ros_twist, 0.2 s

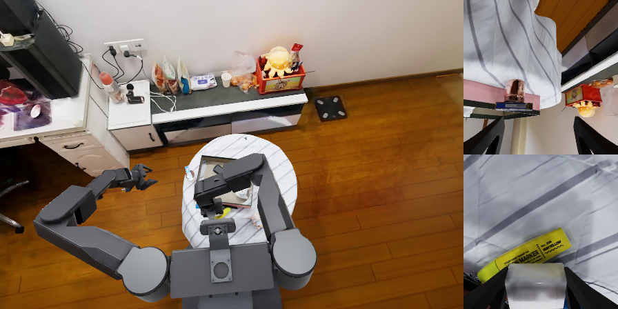R 250 31 35, -19 -21 -96, -8 98 -19, 50. L 440 326 114, 29 -57 -77, 89 45 0, 64. Camera -14 -35 1238, 43 -3 -90, -8 -100 -1

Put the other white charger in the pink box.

right_twist: {linear: {x: 0.000, y: 0.000, z: 0.000}, angular: {x: 0.00, y: 0.00, z: 0.00}}
right_gripper: {position: 0.009}
left_twist: {linear: {x: 0.000, y: 0.000, z: 0.000}, angular: {x: 0.00, y: 0.00, z: 0.00}}
left_gripper: {position: 0.065}
